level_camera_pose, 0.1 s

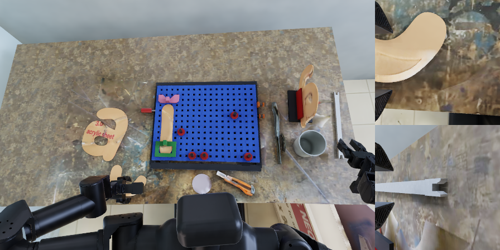R 628 1070 216, 8 70 71, -99 0 11, 43. L -396 1117 6, 0 100 -1, 4 -1 -100, 76. Camera 1127, -9 95 28, 100 9 0
R657767304508570571401500511043 L401779252500600499504499400076

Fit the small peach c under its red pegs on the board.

R657767304508570571401500511042 L401780252500600500505500400076
